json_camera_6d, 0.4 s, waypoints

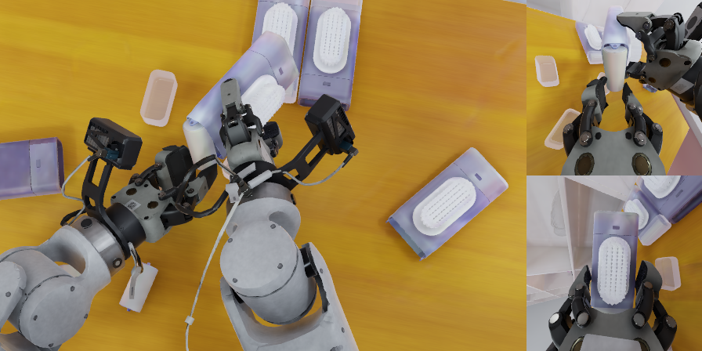R -24 -85 887, -13 -77 62, 37 54 75, 82. L -78 -9 889, 67 -56 49, 73 36 -58, 25. Camera 996, 0 -24 -97
{"right": {"position": [-0.024, -0.085, 0.887], "rotation": [0.921, -0.326, -0.215, 0.368, 0.544, 0.754], "gripper": 0.082}, "left": {"position": [-0.078, -0.009, 0.889], "rotation": [-0.151, -0.745, -0.650, 0.727, 0.362, -0.584], "gripper": 0.025}}

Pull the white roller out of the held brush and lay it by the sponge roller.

{"right": {"position": [-0.025, -0.086, 0.885], "rotation": [0.921, -0.323, -0.216, 0.367, 0.542, 0.756], "gripper": 0.043}, "left": {"position": [-0.084, -0.008, 0.882], "rotation": [-0.044, -0.817, -0.574, 0.730, 0.367, -0.577], "gripper": 0.000}}
